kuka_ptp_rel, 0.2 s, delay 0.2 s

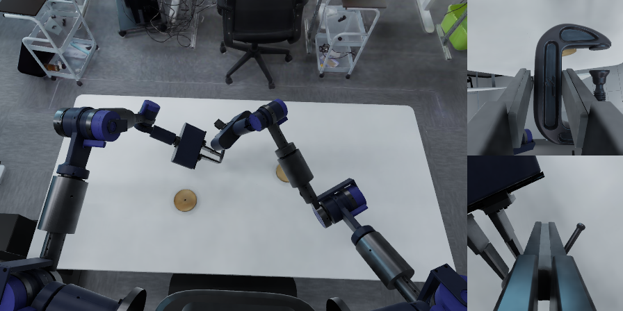R joints 154 -99 -106 -55 22 88 -15, 599 86 194, 30 41 -86, 81 -59 0, 0. L joints -14 82 -104 67 -63 57 -38, 548 88 111, -13 -87 -48, 97 -20 11, 23. Camera 17 15 1236, 44 1 -90, 5 -100 1

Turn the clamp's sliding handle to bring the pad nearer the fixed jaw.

R: PTP_REL {A1 -0.34, A2 0.68, A3 0.23, A4 -0.70, A5 0.33, A6 0.45, A7 -0.40}
L: GRIP(0.0)
